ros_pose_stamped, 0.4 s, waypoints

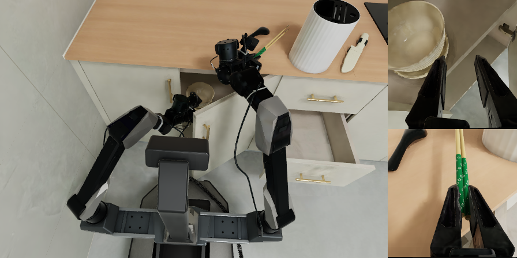R 488 -242 254, 75 -63 -22, -64 -77 1, 12. L 460 -50 -31, 67 -58 -47, -71 -68 -18, 31. Camera -172 -39 797, 53 1 -85, 5 -100 2
right_pose: {position: {x: 0.4877, y: -0.2420, z: 0.2536}, orientation: {x: 0.733, y: -0.265, z: 0.587, w: 0.217}}
right_gripper: {position: 0.0120}
left_pose: {position: {x: 0.4595, y: -0.0496, z: -0.0308}, orientation: {x: 0.769, y: -0.378, z: 0.499, w: 0.129}}
left_gripper: {position: 0.0314}

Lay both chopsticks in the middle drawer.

right_pose: {position: {x: 0.3322, y: -0.2473, z: 0.2700}, orientation: {x: 0.766, y: -0.206, z: 0.585, w: 0.168}}
right_gripper: {position: 0.0000}
left_pose: {position: {x: 0.4595, y: -0.0495, z: -0.0308}, orientation: {x: 0.768, y: -0.379, z: 0.500, w: 0.130}}
